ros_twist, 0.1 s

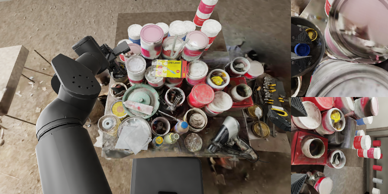R 378 -324 320, 79 23 -57, 29 -96 1, 108. L 596 380 123, 25 -23 -94, -83 -56 -9, 28. Camera 171 204 845, 35 2 -94, 9 -100 1

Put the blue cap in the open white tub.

right_twist: {linear: {x: 0.000, y: 0.000, z: 0.000}, angular: {x: 0.00, y: 0.00, z: 0.00}}
right_gripper: {position: 0.108}
left_twist: {linear: {x: -0.014, y: 0.002, z: 0.106}, angular: {x: 0.00, y: 0.00, z: 0.00}}
left_gripper: {position: 0.019}
